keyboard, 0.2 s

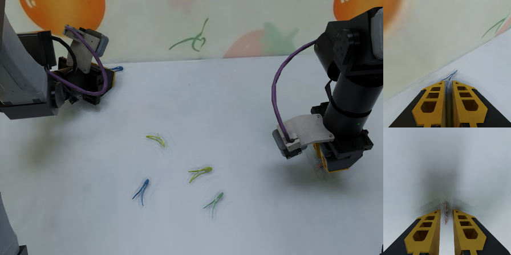R 229 511 373, 0 100 -1, -22 1 98, 17. L -177 519 601, 47 42 77, 86 -1 -52, 8. Camera 530, 0 76 65, 100 0 0

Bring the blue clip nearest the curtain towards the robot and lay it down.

R> r1 w1 L> a1 f1 w1 x8
